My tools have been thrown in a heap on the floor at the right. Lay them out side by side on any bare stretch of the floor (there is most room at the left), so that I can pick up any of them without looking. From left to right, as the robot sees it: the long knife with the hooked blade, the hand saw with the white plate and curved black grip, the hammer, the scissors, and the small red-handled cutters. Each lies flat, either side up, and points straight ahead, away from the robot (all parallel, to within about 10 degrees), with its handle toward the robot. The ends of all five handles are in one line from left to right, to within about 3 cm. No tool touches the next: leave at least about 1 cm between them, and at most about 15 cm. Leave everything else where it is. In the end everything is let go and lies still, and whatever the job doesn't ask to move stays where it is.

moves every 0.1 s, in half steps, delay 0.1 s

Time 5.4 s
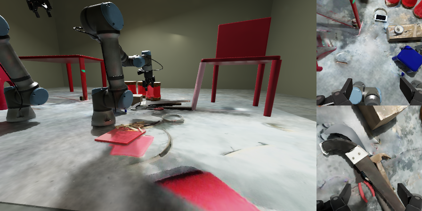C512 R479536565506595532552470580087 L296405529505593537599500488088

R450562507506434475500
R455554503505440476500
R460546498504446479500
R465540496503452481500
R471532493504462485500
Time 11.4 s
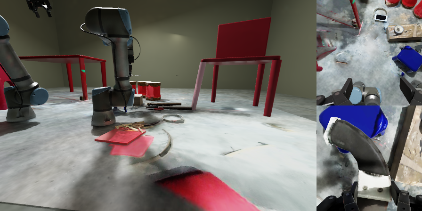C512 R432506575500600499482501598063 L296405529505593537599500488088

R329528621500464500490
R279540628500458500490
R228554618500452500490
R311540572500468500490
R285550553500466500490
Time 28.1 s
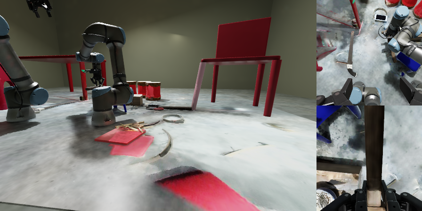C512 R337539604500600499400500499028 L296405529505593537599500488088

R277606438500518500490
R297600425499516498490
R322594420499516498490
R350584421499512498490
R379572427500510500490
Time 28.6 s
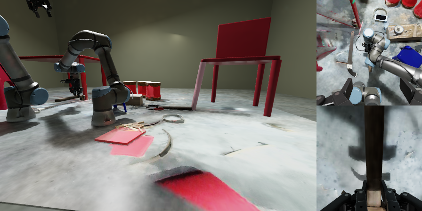C512 R292561588500600499401500512028 L296405529505593537599500488088

R413554443500508500490
R446532463
R477514482
R495504494
hold
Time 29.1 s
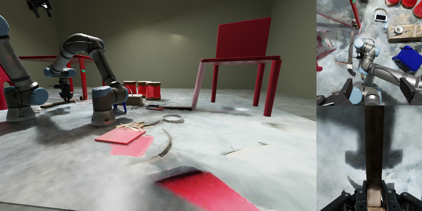C512 R281568581500600499401500515028 L296405529505593537599500488088

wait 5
R500512500
R500524500
R500534500
R500534500
R500526500
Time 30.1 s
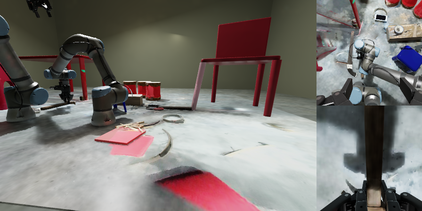C512 R281573581500600499401500515028 L296405529505593537599500488088

R500520500
R500510500499498498514
R500506500499498498513
R500502500500500500513
R500502500500500500506
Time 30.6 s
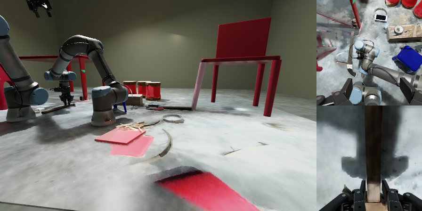C512 R280575581500600499401500515038 L296405529505593537599500488088

hold
hold
hold
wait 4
R500464500
R500426500
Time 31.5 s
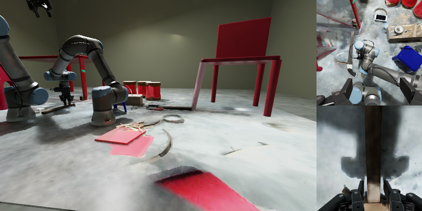C512 R281575581500600499401501515041 L296405529505593537599500488088

R504388500
R511380500
R530380499503500501505
R548384500503500501505
R570396499500502500506
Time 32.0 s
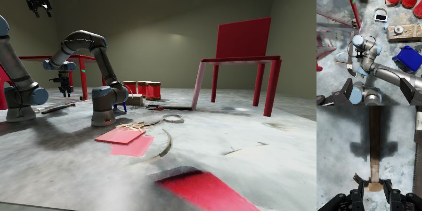C512 R285549580500600499401500514046 L296405529505593537599500488088

R581404499
R589410497
R590410499503500501500
R590412499
R590412499
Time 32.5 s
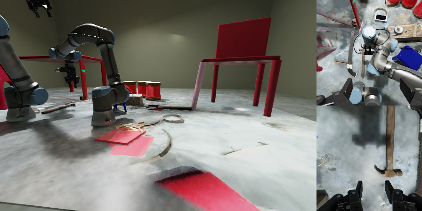C512 R302530580501600499401501515047 L296405529505593537599500488088

R591412498500500500505
R591412498500500500505
R589412497500500500506
R587410498
R556440499
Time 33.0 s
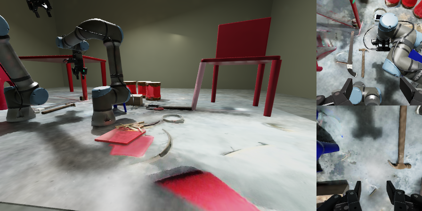C512 R323509579501600499401501515053 L296405529505593537599500488088

R527472501
hold
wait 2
R508502507500502500500
R530510524499508498500
R562522549501516497500
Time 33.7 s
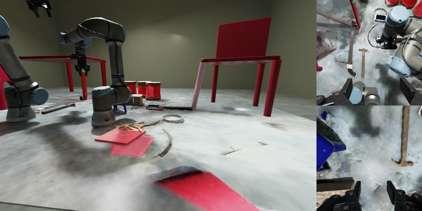C512 R328505580501600500401501516053 L296405529505593537599500488088

R601538573499526494500
R636550588498534495500
R672558596497542493500
R705566594496546491500
R734574586493552490500
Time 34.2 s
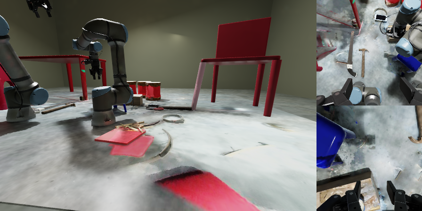C512 R355514597504600498408505538053 L296405529505593537599500488088

R759578570491554491500
R777582546492558493500
R788582517492558493500
R792584487492560493500
R787582456490558493500
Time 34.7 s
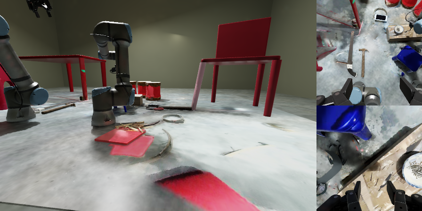C512 R416532609508599489433514573053 L296405529505593537599500488088

R776580431489556494500
R751574409489552496500
R727570396489550496500
R695562388490546498500
R662554392490540498500
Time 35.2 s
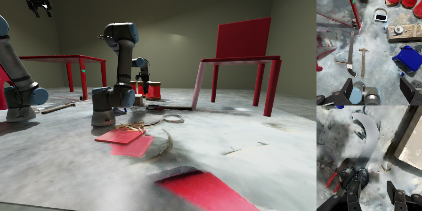C512 R478549589505597477473523594053 L296405529505593537599500488088

R625544402493532499500
R588534423496522500500
R552522450497514499500
R523512479
R506506493
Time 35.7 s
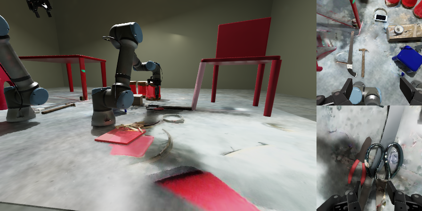C512 R497556574502596474489526596053 L296405529505593537599500488088

hold
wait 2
R501512497495502504496
R500524496491502509500
R500532496488502512500
R499534494488502512500
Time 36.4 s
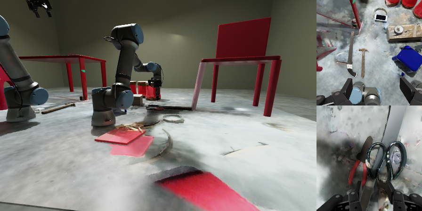C512 R498559573498595470489530595049 L296405529505593537599500488088

R502530495490502511500
R499530494494502507500
R499530492
R497532488
R499532487
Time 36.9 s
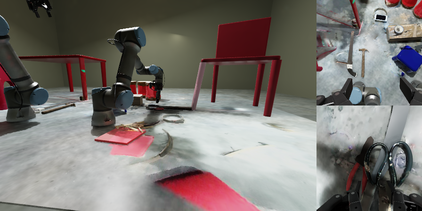C512 R498566572493594465489534593049 L296405529505593537599500488088

R497532488
R499526492
R499522492
R499518494
R498512495498500501460
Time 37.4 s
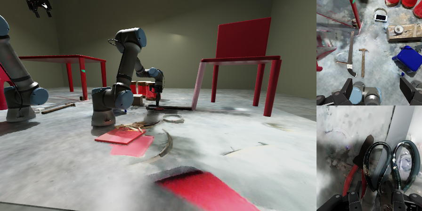C512 R497571570493594465489534594049 L296405529505593537599500488088

R499506498498500501460
R500500500498500501460
R500500500500500500466
R500500500500500500466
R500502500500500500466
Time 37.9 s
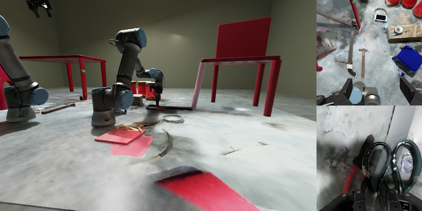C512 R497572569492593465489534593034 L296405529505593537599500488088

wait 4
R500462500
R500426500
R494386501
R487380499
R460384494504500500490
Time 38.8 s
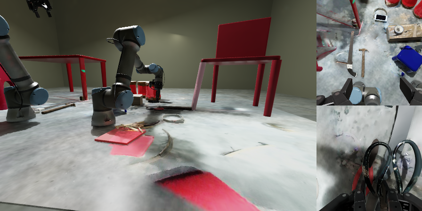C512 R496556569492593464489535593034 L296405529505593537599500488088

R439394490508500499490
R415410486512500497490
R405420484514500496490
R397428481514500498490
R397428481513500499490
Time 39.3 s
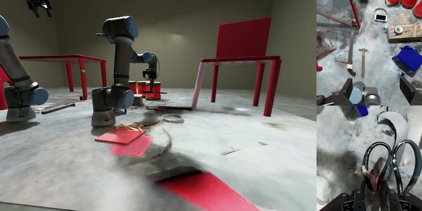C512 R481538566494596471489528595034 L296405529505593537599500488088

R397430481513500499490
R397430481512500497490
R396430479514500496490
R396430479514502496490
R396430479514502498490
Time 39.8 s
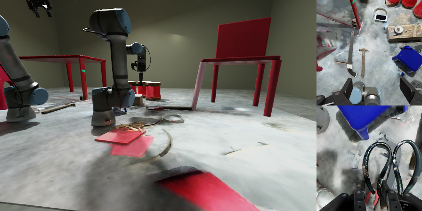C512 R456520561496598482490517598034 L296405529505593537599500488088

R397430481513500499490
R397430481513500499490
R397430481512500497490
R396430479512502497490
R397430481512500497490
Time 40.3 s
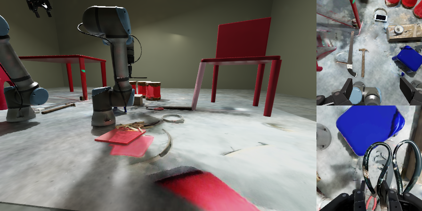C512 R432505556498600492491508599034 L296405529505593537599500488088

R397428481514500498490
R399428480514500498490
R434454486510500498490
R472480495
hold
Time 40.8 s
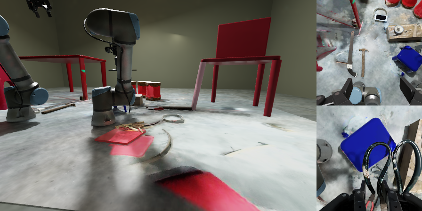C512 R415493553500600500491500600034 L296405529505593537599500488088

hold
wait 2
R490506507500496500490
R461526524500486500490
R415558549500470500490
R367590564498452501490
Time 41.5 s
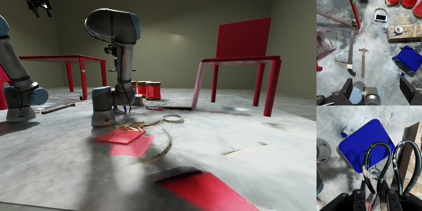C512 R411495556500600500486500599034 L296405529505593537599500488088

R324618562498438501490
R290642544498428501490
R267660513500422500490
R262670478500420500490
R271674439500418500490
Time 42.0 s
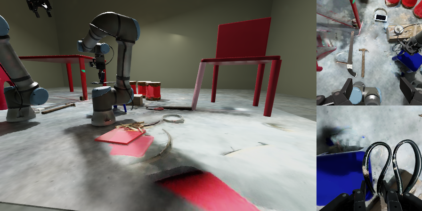C512 R367525565499600499439500579034 L296405529505593537599500488088

R293672407500420500490
R323660384499422498490
R357642378499430498490
R395616385499442498490
R431588406500456500490
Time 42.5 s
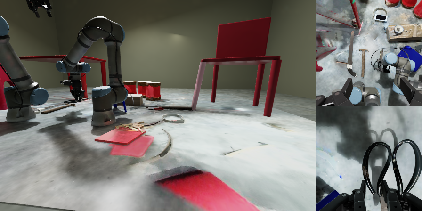C512 R326561544500600499405501531034 L296405529505593537599500488088

R461554438500474500490
R484524474500488500490
R495506494
hold
hold
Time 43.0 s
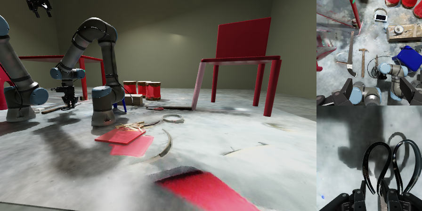C512 R319570533501600499401501515034 L296405529505593537599500488088

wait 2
R500512500
R500524500
R500534500
R500530500
R500522500
R502518499
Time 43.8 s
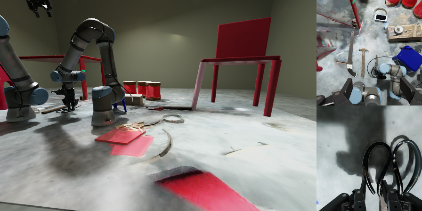C512 R318576533500600499401501515034 L296405529505593537599500488088

R502510499500500500514
R502506499500500500513
R502500499500500500513
R502500499500500500507
hold
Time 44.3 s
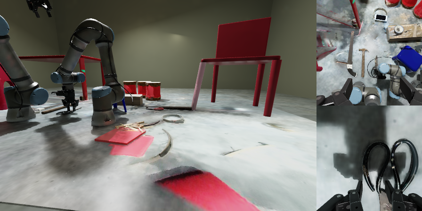C512 R318577533500600499401500515047 L296405529505593537599500488088

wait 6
R500464500
R500428500
R503392503
R509386505
R531388515
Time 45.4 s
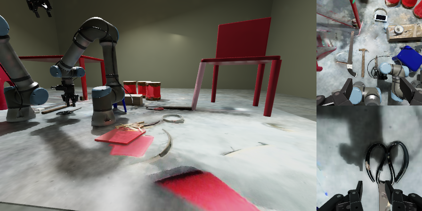C512 R319564533501600499401501515047 L296405529505593537599500488088

R549396522
R576412532
R584422535
R592430540
R592432538
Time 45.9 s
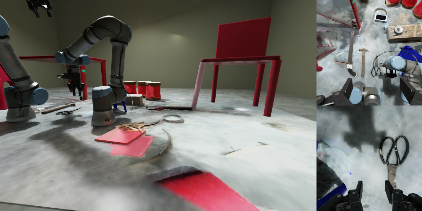C512 R335541540500600499401501515047 L296405529505593537599500488088

R592432540503500501505
R593432537503500501505
R559456524503500501505
R525480511
hold
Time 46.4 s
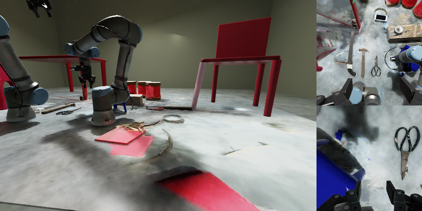C512 R351530546500600500401500515052 L296405529505593537599500488088

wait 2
R503500507500502500500
R512498521499506498500
R526498543499514498500
R542498564498522496500
R560500585498530495500
R579502603499536494500
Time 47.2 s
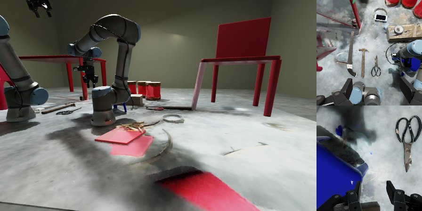C512 R358530556502600499404502527052 L296405529505593537599500488088

R603504616499542492500
R629508622497548493500
R655512625494552492500
R681518620494556492500
R707522613494558492500
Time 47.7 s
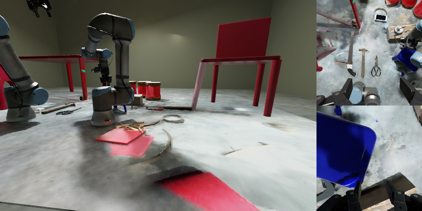C512 R383531581507600496418508557052 L296405529505593537599500488088

R732528597494560492500
R753534575492560493500
R770540549490560493500
R779544521491560495500
R782548494489558496500
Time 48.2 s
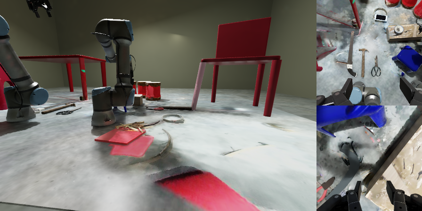C512 R444539600508599485458517589052 L296405529505593537599500488088

R778552465489556496500
R765554440490554498500
R746554418491550500500
R722550404491546500500
R696548399491540500500
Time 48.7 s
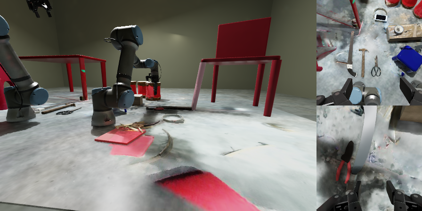C512 R498550588502597477494523597052 L296405529505593537599500488088

R663544400494534501500
R627536412496528500500
R593528429496520502500
R555518456498514501500
R526508480
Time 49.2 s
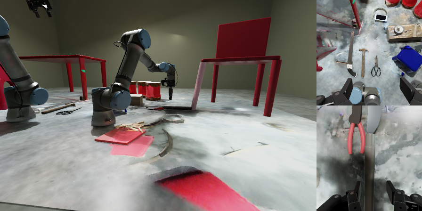C512 R529558569496596473517528595052 L296405529505593537599500488088

R506502495
hold
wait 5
R498512496500498500495
R499524492500498500495
R499532487500498500495
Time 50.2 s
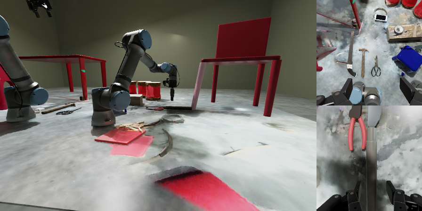C512 R531560567495596473518528594047 L296405529505593537599500488088

R501532487
R501532488
R501534488
R500526491
R500526489
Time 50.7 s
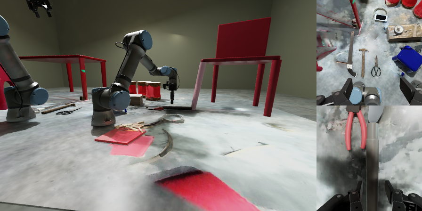C512 R531567565495596473518527594047 L296405529505593537599500488088

R498528490
R499534487
R498534490
R499526492
R499520494
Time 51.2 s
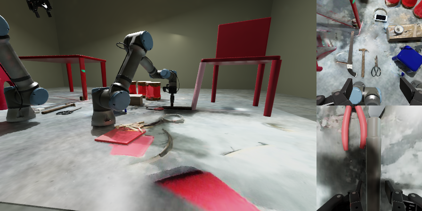C512 R531574563495596473518527594047 L296405529505593537599500488088

R499516494
R500512496497500499460
R499506498497500499460
R500500500500500500460
R498500501500500500468
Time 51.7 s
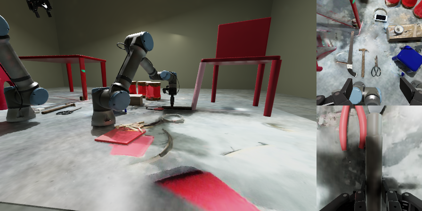C512 R531576562496596472518528594032 L296405529505593537599500488088

R498500501500500500468
R498500501500500500468
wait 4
R497460499
R496420495
R496378495
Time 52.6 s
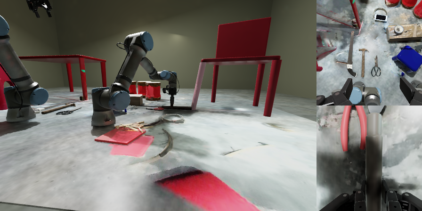C512 R531570561495596472518529594032 L296405529505593537599500488088

R496368495
R496364495
R495364494
R488366492
R478366490
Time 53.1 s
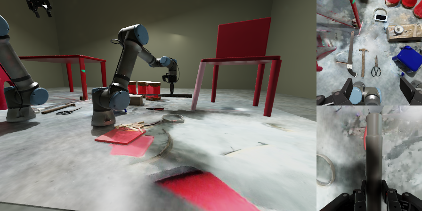C512 R529544560495596472518529594032 L296405529505593537599500488088

R449380488504500498490
R425394485505500498490
R401414481508500499490
R394424480508500499490
R387432478508500499490
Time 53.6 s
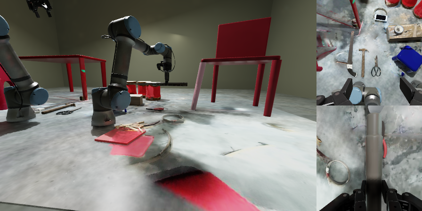C512 R512518556496597476518525595032 L296405529505593537599500488088

R387432478507500497490
R389430478507500497490
R389430478508500499490
R390430479506500499490
R387432478506500499490
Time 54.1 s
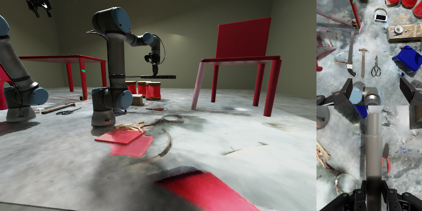C512 R487503551497598482518519597032 L296405529505593537599500488088

R387432478507500497490
R387432478508500499490
R389432478508500499490
R390432479506500499490
R389430478508500499490
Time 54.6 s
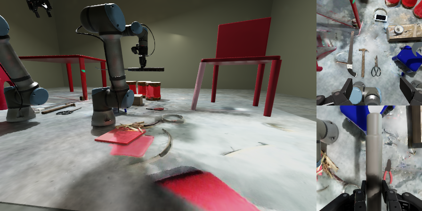C512 R462488546498599487518513597032 L296405529505593537599500488088

R390430479508500499490
R389430478508500499490
R390432479508500499490
R387432478508500499490
R389432478508500499490
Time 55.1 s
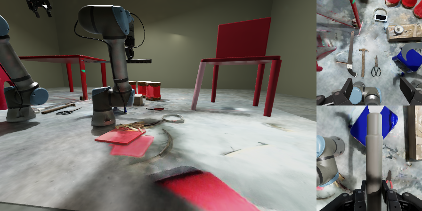C512 R437473542499600492518508598032 L296405529505593537599500488088

R389430478508500499490
R390430479508500499490
R390430479508500499490
R390432479508500499490
R432456485
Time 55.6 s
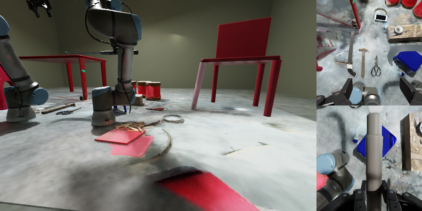C512 R414459537500600498518502598032 L296405529505593537599500488088

R471480493
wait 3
R498500505
R484500518500504500490
R463500539500508500490
R438500561500514500490
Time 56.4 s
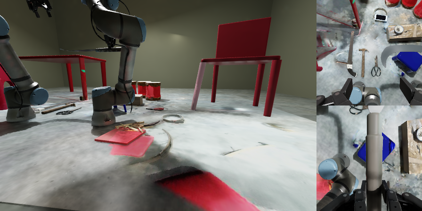C512 R406455538500600499520501598032 L296405529505593537599500488088

R413502579501518502490
R391508593503522501490
R369514603501526502490
R348524610500528500490
R328536615501530502490
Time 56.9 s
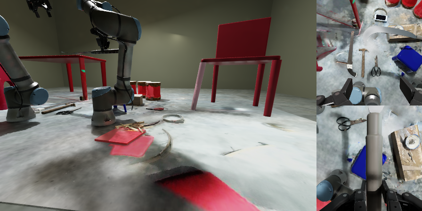C512 R380457560499600500537500593032 L296405529505593537599500488088

R307550611501532502490
R289564606501536502490
R271580596498538501490
R260598582499538503490
R251614566499538503490
